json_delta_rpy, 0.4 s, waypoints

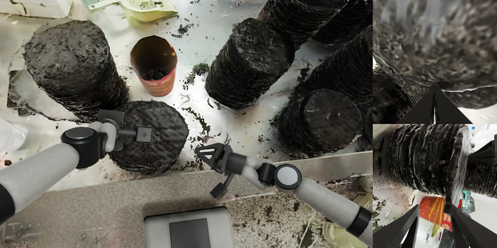R 391 -25 179, 44 80 -41, 19 36 91, 40. L 484 208 195, 30 -6 -95, -93 21 -30, 0. Camera 270 70 858, 30 -9 -95, -12 -99 6

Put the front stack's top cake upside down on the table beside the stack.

{"right": {"position": {"x": 0.1, "y": 0.0, "z": 0.1}}, "left": {"position": {"x": 0.8, "y": 8.4, "z": -4.0}, "rotation": {"roll": 0.0, "pitch": 0.1, "yaw": 0.1}}}
